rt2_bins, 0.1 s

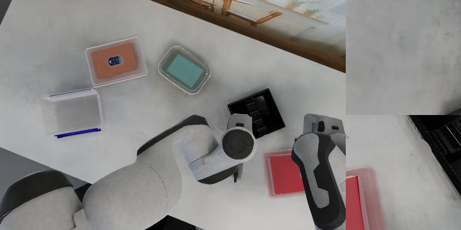R 580 -390 84, -6 25 -97, 95 30 2, 22. L 499 -215 81, 5 -23 -97, 96 29 -2, 24. Camera 438 -14 973, 8 4 -100, 40 -92 0

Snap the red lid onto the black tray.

0 126 120 128 128 128 132 180 123 118 128 127 128 132 176
